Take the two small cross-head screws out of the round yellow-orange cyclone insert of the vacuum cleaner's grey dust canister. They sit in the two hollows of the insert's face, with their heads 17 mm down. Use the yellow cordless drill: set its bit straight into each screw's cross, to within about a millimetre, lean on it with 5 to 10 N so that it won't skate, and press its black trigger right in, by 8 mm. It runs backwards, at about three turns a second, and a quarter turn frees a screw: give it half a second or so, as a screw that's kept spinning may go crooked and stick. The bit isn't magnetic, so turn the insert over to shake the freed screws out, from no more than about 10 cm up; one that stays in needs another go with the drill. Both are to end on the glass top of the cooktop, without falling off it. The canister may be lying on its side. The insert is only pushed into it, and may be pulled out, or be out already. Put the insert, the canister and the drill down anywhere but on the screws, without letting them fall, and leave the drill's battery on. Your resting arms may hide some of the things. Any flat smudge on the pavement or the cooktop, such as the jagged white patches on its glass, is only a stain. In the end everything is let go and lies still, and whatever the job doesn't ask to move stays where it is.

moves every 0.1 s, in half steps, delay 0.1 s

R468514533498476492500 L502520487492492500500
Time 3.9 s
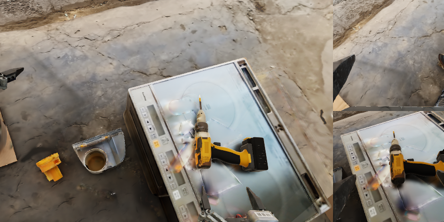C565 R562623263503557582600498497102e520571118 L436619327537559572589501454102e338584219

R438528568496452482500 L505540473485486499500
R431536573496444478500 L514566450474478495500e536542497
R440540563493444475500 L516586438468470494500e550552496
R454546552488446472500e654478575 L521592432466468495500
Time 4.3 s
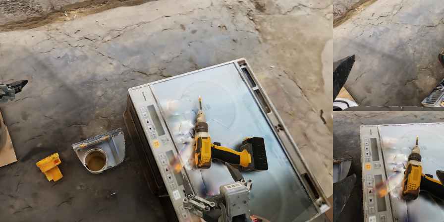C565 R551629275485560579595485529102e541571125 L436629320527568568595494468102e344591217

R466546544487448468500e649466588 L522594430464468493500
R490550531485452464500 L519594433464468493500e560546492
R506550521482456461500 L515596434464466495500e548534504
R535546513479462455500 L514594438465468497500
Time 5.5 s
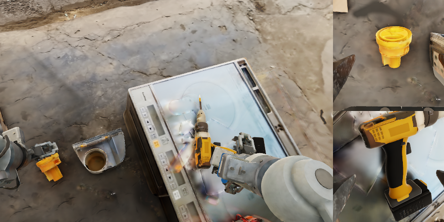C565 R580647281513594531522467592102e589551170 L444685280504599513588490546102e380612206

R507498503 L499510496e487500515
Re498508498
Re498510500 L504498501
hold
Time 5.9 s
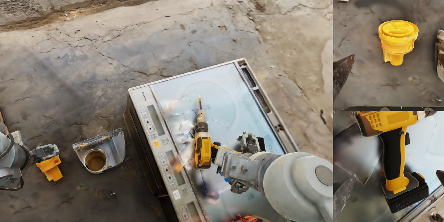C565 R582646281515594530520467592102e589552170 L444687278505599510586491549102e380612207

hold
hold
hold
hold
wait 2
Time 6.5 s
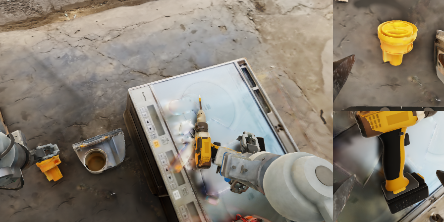C565 R582646281515594530520467592102e589553170 L444687279505599510586491549102e380612207

hold
R504528509500500500485 L503528504500500500483
R508552519500500500485 L507554507500502500483
R510566518498502500476 L503568504498502502487e494504530
R512564520498502500484 L505568503e493504536
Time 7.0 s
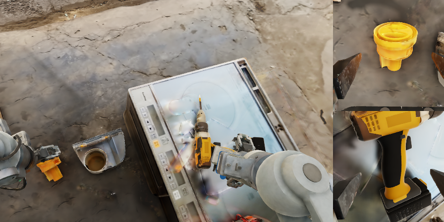C565 R583653283515594530519467592086e587559172 L446694280505599511587490549087e380612209

R509554516498502500481 L499558504
R511542512500502500488e481544508 L498550502
R510530510500502500493e484534503 L496536503
R507524505 L498526500e490500522
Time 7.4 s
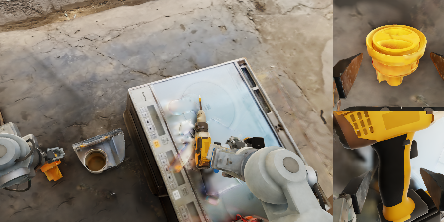C565 R584663287515594530520468592065e584569175 L446704281505599510587491549085e379613213

R507516505 L500516500e486498523
R503510504 L498512500
R503504504502500500460 L502508500500500500460
R503500504502500500460 L500504500500500500460
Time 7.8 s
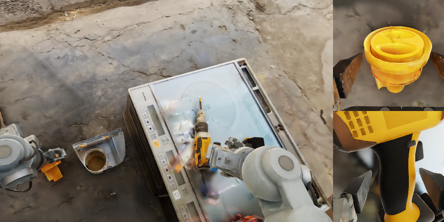C565 R585666287515594529521468592059e583572175 L446707281505599510587491549080e378613216

R502502500500500500460 L500502500500500500460
R502500500500500500463 L500502500500500500460
R502500500500500500463 L500502500500500500460
R502500500500500500463 L500500500500500500460
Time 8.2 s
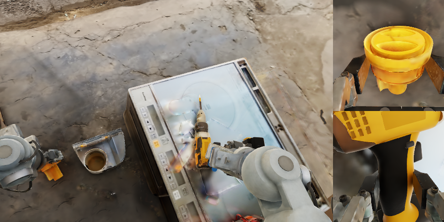C565 R585666288515594530521467592039e583572175 L446707281505599510587491549063e378613216

R502496500 L500494500
R502492500 L500488500
R502484500500500502490 L502480500e486496511
R500476502501502504490 L500474498e482494514
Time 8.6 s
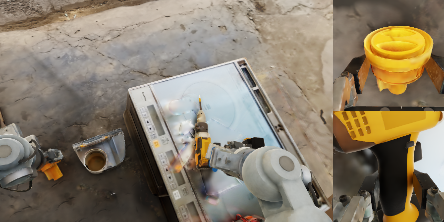C565 R585666287515594529521468592039e583571175 L446706281504599510587491549063e378613217

R500470508504502509490e498498490 L500466502
R499462515509504513490e497496486 L504462501
R500460518509506514490 L502458500
R500460518509504514490 L500456498
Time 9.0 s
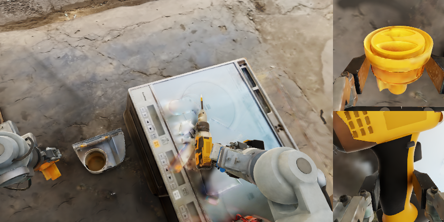C565 R583663286507595530526470592038e583570173 L446699281504599510587491549063e375612218

R506470517507502507490 L500472498
R511480514 L502490500e491498508
R509484514 Le491498508
R509484514
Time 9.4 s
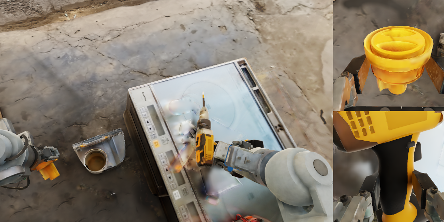C565 R582661286502595531529470591038e583569172 L446695280505599510587491549063e374611218

R509482514
R509482514
R507486513
R504490509
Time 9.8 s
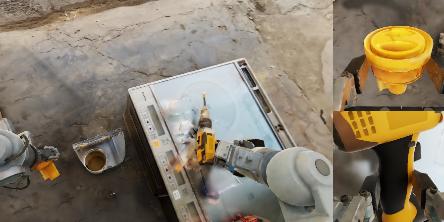C565 R583660287502595532529469591038e583569172 L446695280505599510587491549063e374611219

R501492506
R501494504
hold
hold
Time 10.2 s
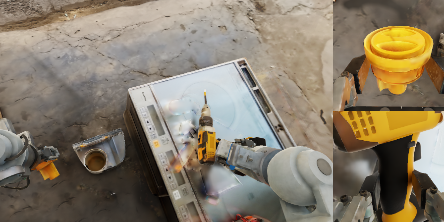C565 R583658288503594533528468590038e583569172 L446695280504599510587491549063e373611219

hold
R496494503501502506490 L500454502500502500490
R495488505505504513490 L502408502502504500490
R495480505506506521490 L526410519509526492490
R495478503508508527490 L542436526512548487490
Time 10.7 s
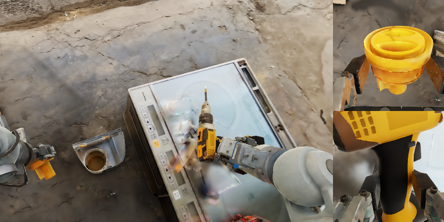C565 R581656289496594535532468589038e583569171 L446685280505599510589491544063e372611221

R493474504510510529490 L545454530512558489490
R495474503508510531490 L547458529512562489490e459476578
R495476503508510531490 L547460531514560487490e451466590
R493476506508510531490 L545460532516560487490
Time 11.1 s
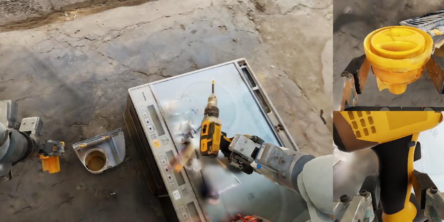C565 R578650291479588542544470585038e582568168 L456675286519597513598480503063e364606232

R487476505508510531490 L551460530514560481490
R487476505511510533490 L553460530511556475490e453444581
R487478507511508533490 L548462535512552471490e452434585
R487480505509508533490 L548464537512554471490
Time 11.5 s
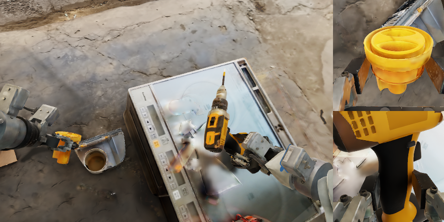C565 R576645293464579550556475579038e580571165 L468666291541591510585465460063e355597248

R485480507509510533490 L550468537508552470490
R485480507511510533490 L552466544508550468490e489420604
R483482508511508533490 L555468550505546464490
R483482508511508534490 L564468552500544461490
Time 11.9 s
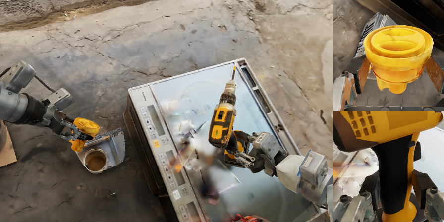C565 R573641295452566558566483573038e576577165 L481657298565576493552450430063e351582267

R483482508511508534490 L564474554506542460490e550478575
R486482509511508534490 L565476556512538459490e560480575
R484484511511508534490 L555486550521536463490
R484484511513508534490 L555490548527534462490
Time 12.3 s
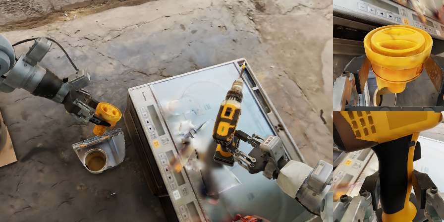C565 R570638297443550565573494568038e572583165 L495650306581553474509446417062e361579281

R484486509513508534490e482522504 L556490546531532461490
R484488509513508534490e485518505 L557492548533528461490
R482494510511508533490 L559492547537524462490
R479498508511508534490 L561498551541520463490
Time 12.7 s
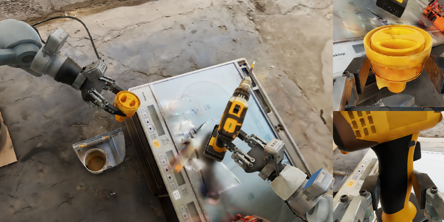C565 R568636299439532573578505563038e568588167 L508645314587534464474470408062e378583288

R479496508514506536490 L565502546540518467490
R481496508514506536490 L566506544539514470490
R485502507510506527490e490514510 L550524524521506483490
R489504504508504517490e499502506 L532544508
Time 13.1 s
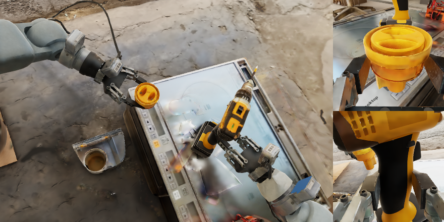C565 R565637301439513578579518559038e562595170 L522644320589523460458505409062e398586291

R490508500504500509490 L512542500
R489512498503498505490 L504534497
R489514498 L498526500
R491516498e510492500 L500518498
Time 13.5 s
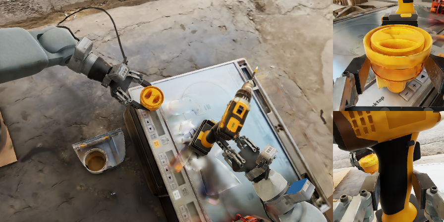C565 R565637302439508579578519559038e562595171 L525651321589523461458506409062e407588290

R491516496498500502540e509490496 L500510498500500500540
R491516494496500503540 L500510498500500502540
R488516490496498503540 L497510496500500502535
R487516488496498503540 L499506496498500500517
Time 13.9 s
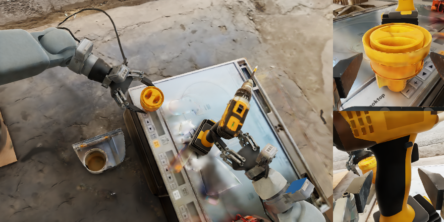C565 R565636303440507580579519558068e564594171 L525652321589523461458506409092e408588290

R487516488496498503526 L499504496
R490514492496498503515
R493508495
R495504497
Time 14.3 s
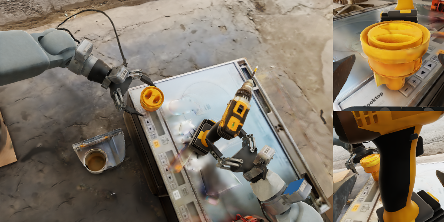C565 R564638302439507579578520559101e564594171 L525652321589523461458506409101e408589290

hold
hold
R510496488504504489500 L500500502500486500500
R521492475508508478500 L501500504500474500500
R525488462505520473500 L494502489500460500500
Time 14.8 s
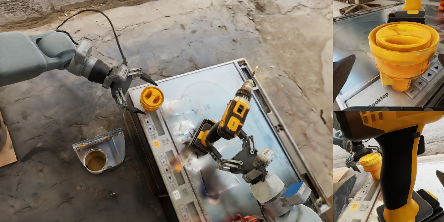C565 R565638301441509580580516557101e562593167 L525653323592523469466506406101e403590288

R522486459501534473500 L501496485500448498500
R498486462497544484500 L501490473497448496500e405540426
R484484471495550495500 L507486476497446495500e435542421
R473484477494552499500 L505484487499442494500
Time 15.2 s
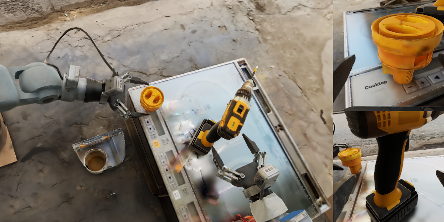C565 R572637295469517593595503531101e554587148 L524654324597524507506506400101e383596277

R476478481496552499500 L503490483499444496500
R472476485496552499500 L503492485497444496500
R471476490494554501500 L503492487497442496500
R464474495496554503500 L504492489497442496500
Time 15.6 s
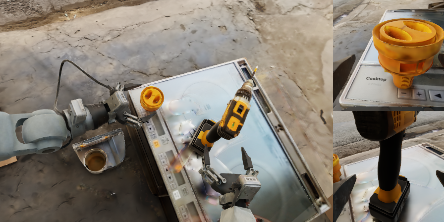C565 R571635290509523597599502490101e532588134 L523653325584523549549506413101e381605263

R463472499498554502500 L502496491497442496500
R468478503498542502500 L503500493497456496500
R475480505500528502500e474514512 L501506496498468498500
R489486504500514500500e511502504 L495508503500482502500
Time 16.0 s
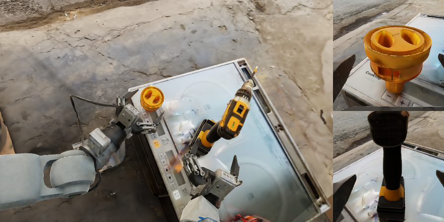C565 R568632287542526587590502456101e510593133 L524651323561521576578503437101e393613250

R489494506 L502504498
R498496502 L496504503
hold
hold
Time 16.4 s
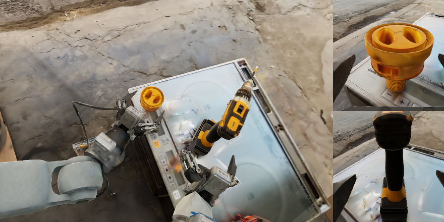C565 R566631288545526585588502453101e511594134 L524652323557522579581503441101e397614247

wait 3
R511500522500504500491 L500498502500500500483
R523502544500508500491 L500496502500500500483
R528506556502506502484e541542553 L503494504500500500488
R530510555502504502489e553534550 L503492504
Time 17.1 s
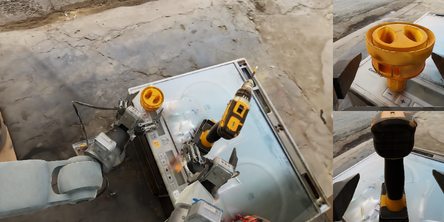C565 R569631293548526584587502450092e513598139 L524652323557522579580504441086e397614248

R524512546500502498484 L505492503e500494518
R518512537500500500489 L504494501e501494522
R515512523500500500484e529510523 L504492499
R512510518500500500489e532504516 L504496499
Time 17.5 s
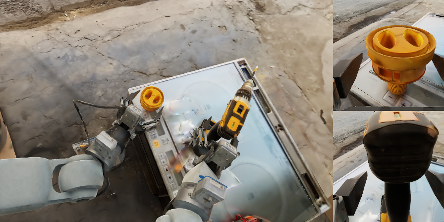C565 R574633302549525583586503449074e520603147 L524651324557522579581504441085e397614250

R507506513498500500485 L504496499
R504504509500500500489
R503502504500500500460 L502498500500500498460
R500504500500500500460 L502498500500500498460e501496514
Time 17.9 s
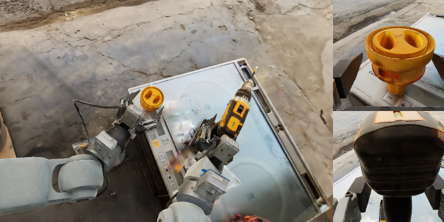C565 R575634304549526583586502449052e524604150 L524651324557522579581504441080e397614250

R500502500500500502460 L502498500500500500460e500496512
R500502500500500502471 L500498502502500502460
R500502500500500500471 L498500500500500500460
R500502500500500500471 L498502500500500500460
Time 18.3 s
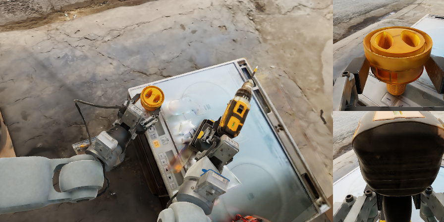C565 R575634304549526583586502449030e524604150 L525651324557522579580504441062e397613251

R500496500 L498496498
R500492500 L497490496
R500484500e516494497 L496480493
R500476500e518494496 L494474491
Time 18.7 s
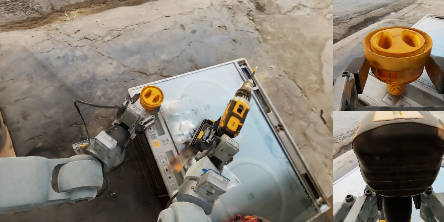C565 R575634304549526583586503449030e524604150 L524649324557522579581504441062e396613252

R500470502 L493470487
R501462504 L493468485
R503460504 L495472487e488494513
R503460505505500497490 L498478490e491494516
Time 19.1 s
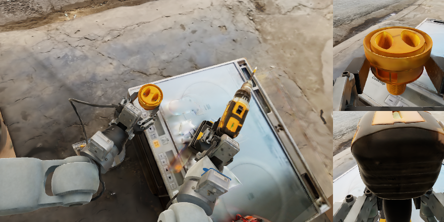C565 R575634303548529582586502449030e526603149 L523644322557522579581504441062e393613252

R506460507507500496490 L501484494
R508460509507500496490 L499486494
R508460509507500496490 L497488495
R506458509507500496490 L497488495
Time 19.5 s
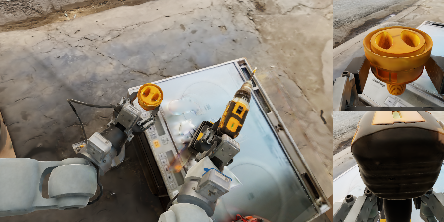C565 R575634303548530582586502449030e526603149 L522641321557521579581504441062e392612253

R504458509507500496490 L499490494
R506460509507500496490 L499496496
R506462509507500496490
R506462509507500496490
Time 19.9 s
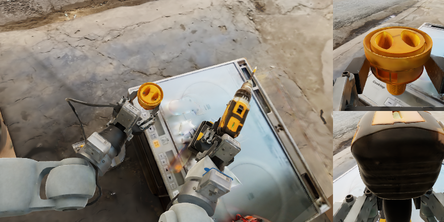C565 R574633303548530582586502449030e526603149 L522639320557521579581504441062e392612253

R506462509509500496490
R506470507507500496490
R503482504
R500490502
